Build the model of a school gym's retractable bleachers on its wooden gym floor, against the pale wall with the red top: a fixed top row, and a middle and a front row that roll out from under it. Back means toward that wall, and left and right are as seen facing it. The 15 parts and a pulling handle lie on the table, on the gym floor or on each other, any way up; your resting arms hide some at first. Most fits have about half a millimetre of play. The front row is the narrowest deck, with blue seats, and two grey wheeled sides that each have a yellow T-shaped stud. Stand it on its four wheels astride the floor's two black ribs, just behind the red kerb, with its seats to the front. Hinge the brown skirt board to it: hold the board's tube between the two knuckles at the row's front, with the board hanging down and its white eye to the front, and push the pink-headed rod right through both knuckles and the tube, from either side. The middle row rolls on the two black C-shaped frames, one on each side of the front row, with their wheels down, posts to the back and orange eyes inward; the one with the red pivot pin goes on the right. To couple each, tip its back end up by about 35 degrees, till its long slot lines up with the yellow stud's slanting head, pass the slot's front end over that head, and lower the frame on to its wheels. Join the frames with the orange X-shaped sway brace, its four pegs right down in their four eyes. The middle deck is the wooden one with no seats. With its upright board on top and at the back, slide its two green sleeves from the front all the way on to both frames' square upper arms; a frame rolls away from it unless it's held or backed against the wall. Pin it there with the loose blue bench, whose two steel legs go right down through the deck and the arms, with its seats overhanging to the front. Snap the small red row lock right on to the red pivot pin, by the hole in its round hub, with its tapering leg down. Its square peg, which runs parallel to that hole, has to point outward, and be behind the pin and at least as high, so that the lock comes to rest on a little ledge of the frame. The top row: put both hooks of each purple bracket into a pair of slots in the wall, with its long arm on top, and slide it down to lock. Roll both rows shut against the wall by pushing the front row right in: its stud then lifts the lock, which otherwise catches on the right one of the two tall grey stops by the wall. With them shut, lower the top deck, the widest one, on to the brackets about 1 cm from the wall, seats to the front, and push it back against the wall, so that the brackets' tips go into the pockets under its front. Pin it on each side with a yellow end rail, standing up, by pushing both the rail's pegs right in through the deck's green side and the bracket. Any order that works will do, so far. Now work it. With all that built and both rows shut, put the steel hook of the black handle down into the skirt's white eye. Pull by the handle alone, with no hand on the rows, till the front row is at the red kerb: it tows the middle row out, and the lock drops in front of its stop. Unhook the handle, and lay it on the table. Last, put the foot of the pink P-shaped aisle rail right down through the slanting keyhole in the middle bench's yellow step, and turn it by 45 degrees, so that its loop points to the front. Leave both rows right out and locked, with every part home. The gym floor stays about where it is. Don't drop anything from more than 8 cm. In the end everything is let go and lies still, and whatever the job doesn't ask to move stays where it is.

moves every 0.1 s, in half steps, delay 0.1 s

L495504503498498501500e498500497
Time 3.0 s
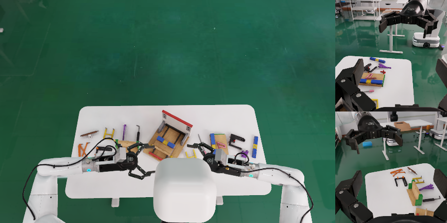C561 R516738322403511523523501597104e617732249 L497739321599511512512500401103e388734258

L480512510495494503500e494498490
L460526519489488504500e488494477
L438540525482482509500e481490465
L415552530477474512500e475486454
L395562530474470515500e472478445
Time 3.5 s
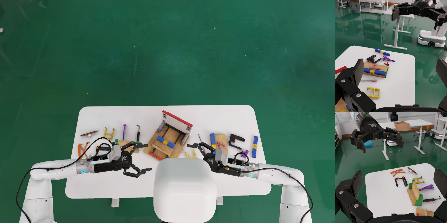C561 R516738322403511523523501597104e617732249 L483747327595519525527487405103e384731251

L376574527469468518500e468468442
L358574524466464521500e468458442
L345570518465460523500e467448441
L335566508464460526500e469438444
L331560501465462528500e471428455
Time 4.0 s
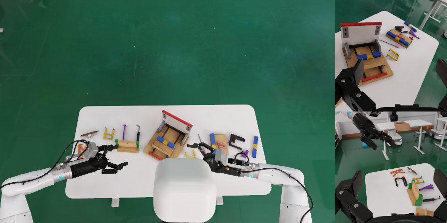C561 R516738322403511523523501597104e617732249 L450761333579543543557470424103e378722240

L331544498468462528500e474420464
L337528497469462530500e478414476
L350516499469466530500e484410493
L370504505472470528500e488410512
L390482519479472527500e494414522
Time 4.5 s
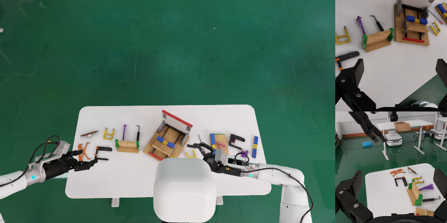C561 R516738322403511523523501597104e617732249 L411766335550570551585471456103e373703236

L416478527482476525500e501422537
L442484532483480522500e506432550
L466482541485484518500e511442561
L493488546487488513500e516454570
L515498545487492510500e519466570
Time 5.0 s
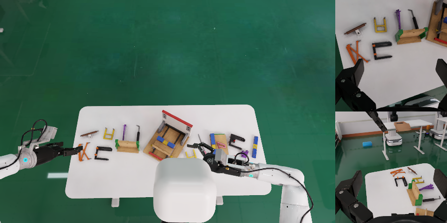C561 R516738322403511523523501597104e617732249 L397757346529582550595481477103e375687246

L530506543488494507500e520478569
L539510542490496503500e521486567
L546514538491496501500e521494559
L545516532493496500500e519500551
L542514524495500499500e516504542
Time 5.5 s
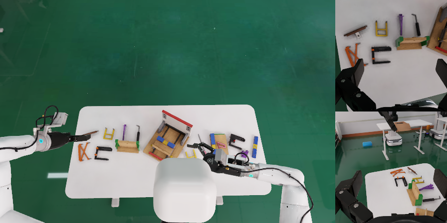C561 R516738322403511523523501597104e617732249 L406758357524586546597481485103e379683260

L533514516495500499500e514504531
L520510509e509502518
L508506502e502502508
hold
hold
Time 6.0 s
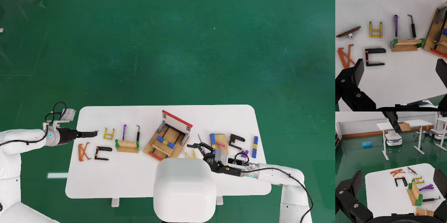C561 R516738322403511523523501597104e617732249 L411759359525586544597480485103e381684265

hold
hold
R505502501499502498500e501500497
R520512507495506499500e504498488
R541526515489512497500e511494475
R566540521483520494500e515490463
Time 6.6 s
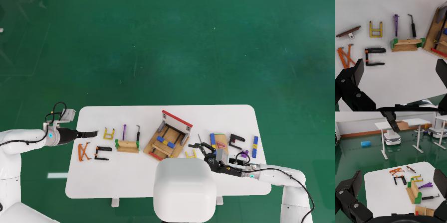C561 R520740323404513526527504596104e619731246 L411760359525587544597480485103e381684266

R590550523476526491500e520484451
R611564518471530487500e523476444
R629570514467534484500e524468439
R644574507466536483500e525458436
R657574497464538479500e526446438
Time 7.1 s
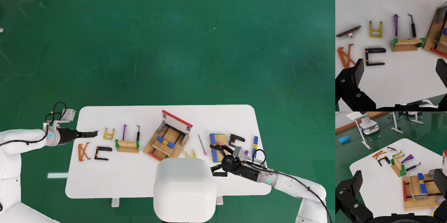C561 R548752329417530546553522582104e623725234 L411760359525587544597480485103e381684266

R666568489462540479500e526436442
R669558483462540476500e524426451
R669546478464538475500e521418462
R660530479466536474500e518412475
R646516483469534475500e514410492
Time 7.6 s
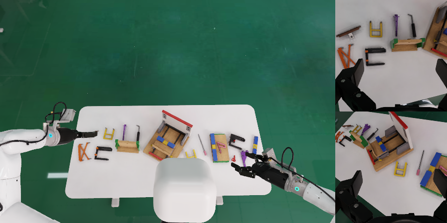C561 R590762328444559558582530548104e628709224 L411760359525587544597480485103e381684266

R627502490471530475500e509410507
R606500497471526475500e505412525
R582492509475522478500e500420539
R556490523479518480500e497432550
R531484537484514484500e494444560
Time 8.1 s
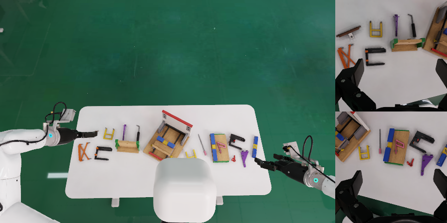C561 R615758331471578555596521520104e630690229 L411760359525587544597480485103e381684266

R507494543484510489500e490454569
R490510541483508491500e488468570
R472516542485506495500e485480569
R461520540487504498500e485490565
R456524536491502501500e485498558
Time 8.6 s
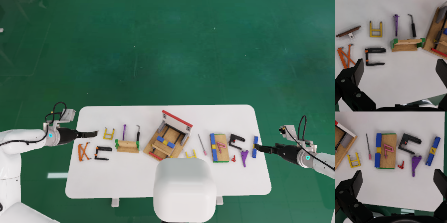C561 R612755344480584550598518509104e627682244 L411760359525587544597480485103e381684266

R456524531492502502500e488504549
R462522525492502502500e488504542
R468518517494500501500e490504534
R482512509e495504519
R492508502e498502508
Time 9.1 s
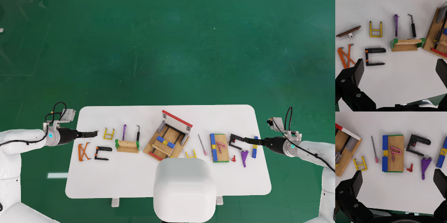C561 R604758350479586547598520506104e625682253 L411760359525587544597480485103e381684266

R497506499
hold
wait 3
R491488496503500505500
R483476491506502510500
R461488493502508522500
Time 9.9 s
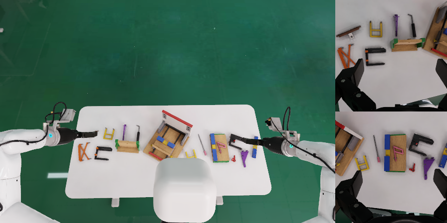C561 R602757349476585548597523507104e625683253 L411760359525587544597480485103e381684266

R442506497498514532500
R437520500493516535494
R441524498490516534494
R442526500487518533484
R442526500484520533487
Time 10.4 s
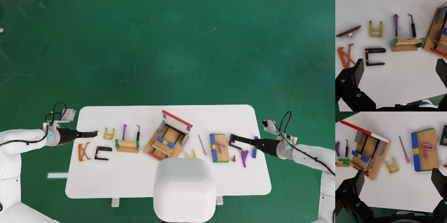C561 R585759350459578548586551491095e626687251 L411760359525587544597480485103e381684266

R444530501484520533480
R443532499483518531487
R447534497481518530481
R447532497481518530487
R447534497479518531480
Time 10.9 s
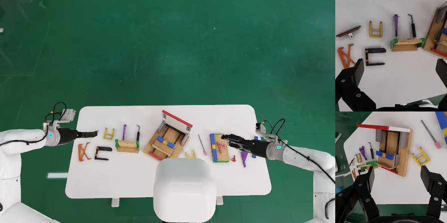C561 R571765351445570545564570469066e626692252 L411760359525587544597480485103e381684266

R446538495478518529486
R447540497477518528481
R446538495477516528487
R449540496477518528481
R449542496474518527486
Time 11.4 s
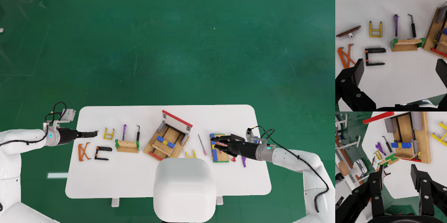C561 R557772351435563543537575446038e625697256 L411760359525587544597480485103e381684266

R449544493473518525480
R449542496475518524486
R449542493475516524492
R449544493473516525500
R451548496473518525500
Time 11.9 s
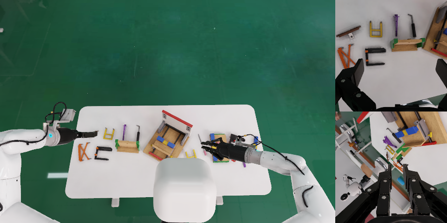C561 R545781351428556540510566426018e623705259 L411760359525587544597480485103e381684266

R450550495473520525500
R452550494472520524500
R450548495472518524500
R450548495472518524500
R451552496471518522500
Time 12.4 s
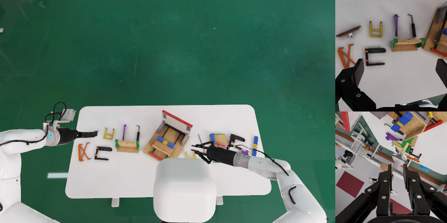C561 R533792351424550541483545413018e619714262 L411760359525587544597480485103e381684266

R453554495473518521500
R451556496473520521500
R453560495470520520500
R453562495472520519500
R453562495474520518500
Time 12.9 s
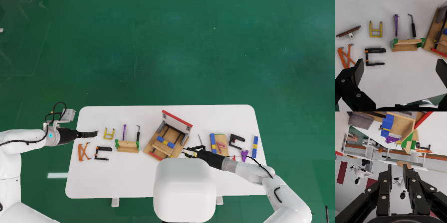C561 R523806352423546544460518410018e614724264 L411760359525587544597480485103e381684266

R455560492475518517500
R471540494485510509500
R476534495490504503500
R479530501494504501500
R477530497494504501500
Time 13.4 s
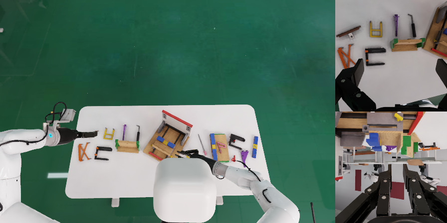C561 R516817351423546545451503413018e609732266 L411760359525587544597480485103e381684266

R480524498
R486516499
R488512503
R489510504498502501500
R490510506
